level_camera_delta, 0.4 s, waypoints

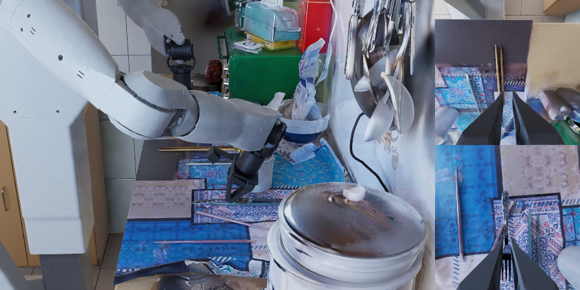R 33 749 1316, -43 90 2, 5 1 100, 14. L -108 696 1748, 1 100 0, -3 0 100, 15. Camera 809, 0 42 91, 100 0 0

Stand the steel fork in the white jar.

R513446522506458460486 L500500497500500500499
